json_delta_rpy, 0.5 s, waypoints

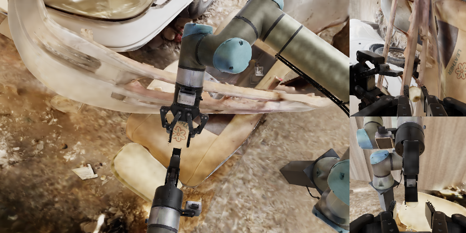R 454 123 706, -61 61 -50, 71 71 0, 48. L 424 155 691, 61 -61 -50, -35 35 -87, 20. Camera 407 172 1433, 15 -10 -98, -57 -82 0

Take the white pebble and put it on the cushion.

{"right": {"position": {"x": -17.7, "y": 21.4, "z": -18.5}, "rotation": {"roll": 0.4, "pitch": 0.3, "yaw": 0.0}}, "left": {"position": {"x": 0.0, "y": -0.1, "z": -0.1}, "grip": 0.00}}
